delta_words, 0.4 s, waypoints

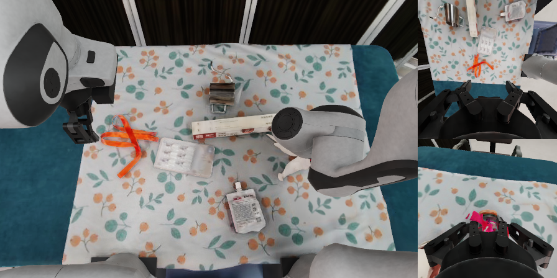R 346 800 274, 55 83 9, 16 0 -99, 40. L -219 523 252, 0 100 -2, 4 -2 -100, 85. Camera 827, 1 93 37, 100 -2 0

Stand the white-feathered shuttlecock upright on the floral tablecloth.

R left 24 up 47 away 4 tipnear 1 tipleft 7 close 40
